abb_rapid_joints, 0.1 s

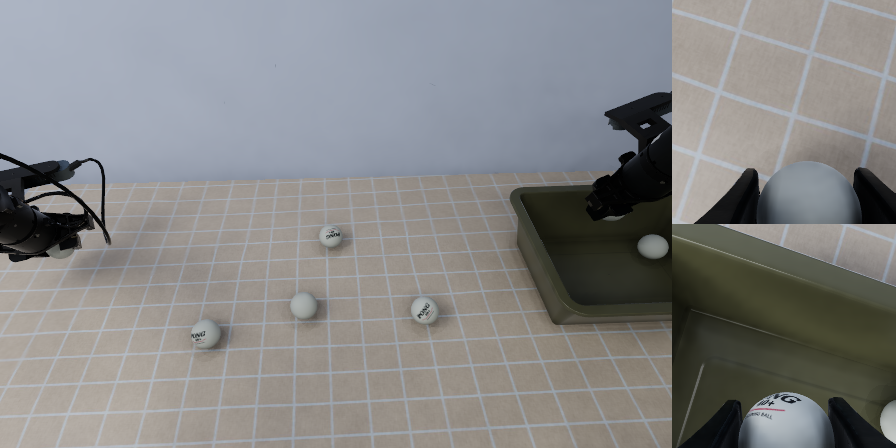R joints -11 108 -79 5 44 -34, 435 -362 129, 37 -2 -93, 33 -93 15, 38. L joints 24 115 -72 -12 22 13, 446 464 60, 48 16 -86, 33 -95 1, 38. Camera 8 26 537, 70 1 -71, -1 -100 -2
T_ROB_R: MoveAbsJ [-10.8,107.9,-78.6,5.2,44.4,-33.6], vmax, fine, tool0;
T_ROB_R: g_MoveTo 38.5;
T_ROB_L: MoveAbsJ [24.4,114.9,-71.9,-12.0,22.2,12.7], vmax, fine, tool0;
T_ROB_L: g_MoveTo 38.3;

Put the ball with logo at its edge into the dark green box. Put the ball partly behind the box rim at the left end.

T_ROB_R: MoveAbsJ [-14.0,112.9,-80.7,5.1,41.3,-35.6], vmax, fine, tool0;
T_ROB_R: g_MoveTo 33.5;
T_ROB_L: MoveAbsJ [26.7,117.2,-73.1,-12.2,21.8,13.3], vmax, fine, tool0;
T_ROB_L: g_MoveTo 33.8;
